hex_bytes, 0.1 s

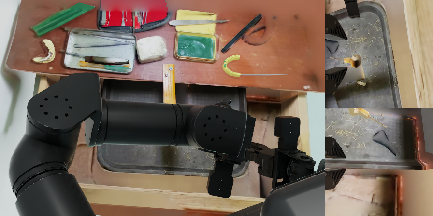R 282 1027 -24, -26 94 23, 96 25 7, 20. L 167 951 1, 2 100 5, -98 0 21, 55. Camera 1056, 5 100 8, 100 -5 0

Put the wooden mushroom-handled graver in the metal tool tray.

800800800800800800FFF82982689E7F780C8007AD
